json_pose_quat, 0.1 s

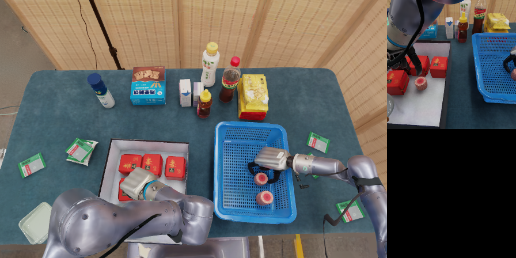R 349 -305 23, -55 30 -78, 64 75 -17, 54, tips -20 85 121, -36 131 136, -34 80 85, -48 80 71, -62 79 58. L 341 79 102, -6 -24 -97, 68 70 -21, 48, tips -6 86 124, 8 128 142, 19 78 94, 34 77 79, 51 79 68. Camera 199 -22 831, 41 -7 -91, -12 -99 2
{"right": {"position": [0.349, -0.305, 0.023], "rotation": [0.330, -0.352, -0.875, -0.038], "gripper": 0.054, "thumb": [-0.020, 0.085, 0.121], "index": [-0.036, 0.131, 0.136], "middle": [-0.034, 0.080, 0.085], "ring": [-0.048, 0.080, 0.071], "little": [-0.062, 0.079, 0.058]}, "left": {"position": [0.341, 0.079, 0.102], "rotation": [0.017, 0.370, 0.921, -0.121], "gripper": 0.048, "thumb": [-0.006, 0.086, 0.124], "index": [0.008, 0.128, 0.142], "middle": [0.019, 0.078, 0.094], "ring": [0.034, 0.077, 0.079], "little": [0.051, 0.079, 0.068]}}

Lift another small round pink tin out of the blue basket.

{"right": {"rotation": [0.330, -0.351, -0.875, -0.037], "gripper": 0.056, "thumb": [-0.020, 0.086, 0.121]}, "left": {"rotation": [0.017, 0.371, 0.920, -0.122], "gripper": 0.054, "thumb": [-0.006, 0.087, 0.124]}}
